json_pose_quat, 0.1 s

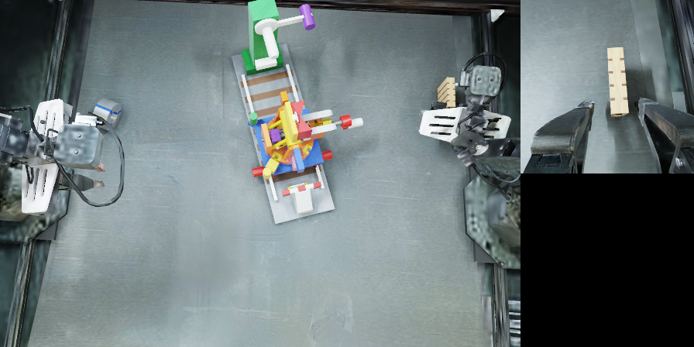R 198 -337 33, 71 0 -71, -3 -100 -2, 39. L -15 252 220, -1 -48 -87, 100 1 -2, 16. Camera -184 7 948, 25 1 -97, 5 -100 1
{"right": {"position": [0.198, -0.337, 0.033], "rotation": [0.005, -0.924, 0.016, -0.383], "gripper": 0.039}, "left": {"position": [-0.015, 0.252, 0.220], "rotation": [0.172, 0.681, 0.689, -0.182], "gripper": 0.016}}

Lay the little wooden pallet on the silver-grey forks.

{"right": {"position": [0.197, -0.341, 0.029], "rotation": [-0.005, -0.924, 0.007, -0.383]}, "left": {"position": [-0.015, 0.253, 0.220], "rotation": [0.171, 0.681, 0.688, -0.182]}}
